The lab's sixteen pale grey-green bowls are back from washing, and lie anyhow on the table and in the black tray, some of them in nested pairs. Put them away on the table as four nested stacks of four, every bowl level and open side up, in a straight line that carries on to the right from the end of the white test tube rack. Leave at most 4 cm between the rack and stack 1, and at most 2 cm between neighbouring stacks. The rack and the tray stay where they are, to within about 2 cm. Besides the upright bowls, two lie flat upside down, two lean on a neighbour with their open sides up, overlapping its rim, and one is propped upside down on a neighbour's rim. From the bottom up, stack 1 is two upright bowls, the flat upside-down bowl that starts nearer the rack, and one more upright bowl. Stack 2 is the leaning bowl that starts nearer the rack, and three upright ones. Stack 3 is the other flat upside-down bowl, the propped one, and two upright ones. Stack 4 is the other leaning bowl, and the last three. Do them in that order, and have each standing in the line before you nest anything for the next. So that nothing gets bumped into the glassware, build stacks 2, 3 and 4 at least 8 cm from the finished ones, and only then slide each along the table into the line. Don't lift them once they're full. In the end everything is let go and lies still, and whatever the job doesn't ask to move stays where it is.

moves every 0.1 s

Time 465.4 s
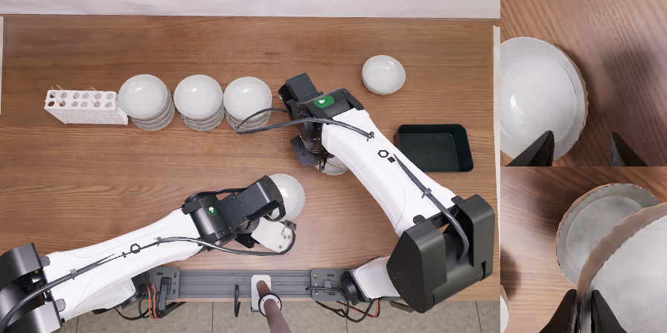C574 R544670306527596511587471539010 L510679270543589511462529412037

R499497500
R499497500
R499497500
R499498501
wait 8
R500510501 L505507501
R499517501 L508513502
R499522501 L510516503
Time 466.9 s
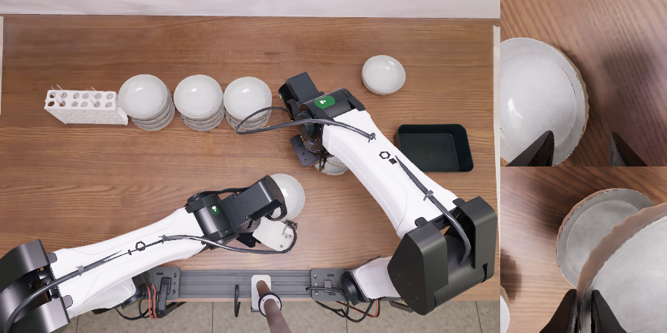C574 R544670307526596513588471538010 L511681271543590511461529412037

R500526499 L510516502
R500526499 L510513502
R500525499 L508512501
R500524499497500499491 L506512501
R501521498497500499491 L504510500
